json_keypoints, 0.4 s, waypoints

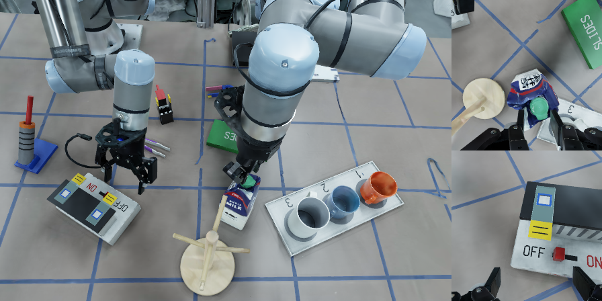R 586 -192 82, 50 -18 -85, -35 -94 -1, 88. L 618 93 238, 1 0 -100, -69 72 0, 35. Camera 881 -1 772, -51 8 -86, 2 100 8
{"right": {"points": [525.8, -171.0, 183.7, 604.8, -141.5, 82.6, 566.6, -242.5, 81.0]}, "left": {"points": [617.0, 92.2, 357.6, 598.7, 112.6, 237.6, 636.6, 72.7, 237.6]}}

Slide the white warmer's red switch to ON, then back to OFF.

{"right": {"points": [516.7, -187.8, 190.4, 603.3, -177.1, 91.9, 547.5, -269.6, 92.0]}, "left": {"points": [617.1, 92.1, 357.9, 598.7, 112.6, 237.8, 636.9, 72.6, 237.9]}}
